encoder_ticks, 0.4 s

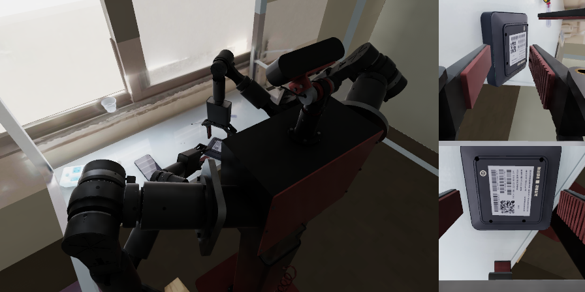R joints -48 101 87 -95 10 127 99, 389 -82 61, 0 0 -100, -86 -50 0, 86. L joints 88 105 -57 -115 -2 51 -84, 351 3 68, 44 -74 -51, 24 -45 86, 39. Camera -310 370 912, 57 -37 -73, -55 -84 0
1496,3198,3040,970,2158,3498,3171,86,3055,3243,1399,743,2024,2633,1096,39

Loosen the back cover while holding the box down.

1501,3188,3025,976,2178,3493,3187,86,3062,3218,1436,751,2062,2594,1034,40
